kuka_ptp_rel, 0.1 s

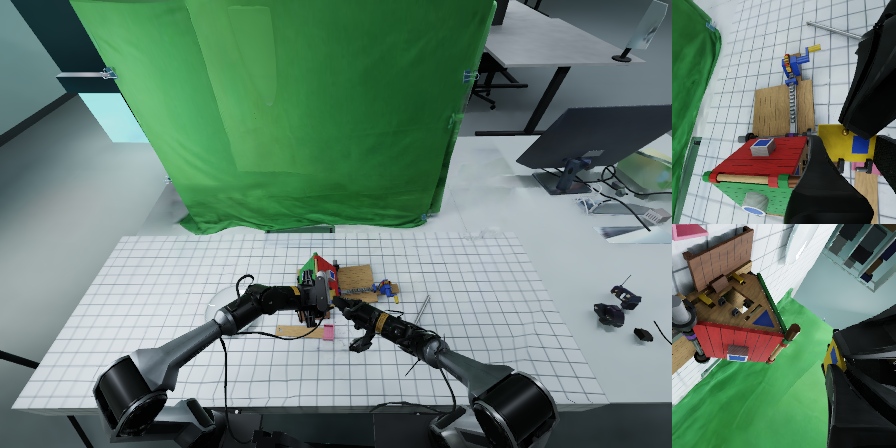R joints 29 83 -27 -47 -50 -98, 275 -32 187, 53 82 -23, -38 47 80, 3. L joints -39 86 -61 -28 28 72, 283 -3 188, 36 -60 -71, -92 -11 -37, 44. Camera -58 -43 899, 65 2 -76, 2 -100 -1

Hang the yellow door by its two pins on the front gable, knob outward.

R: GRIP(0.0)
L: GRIP(40.9)
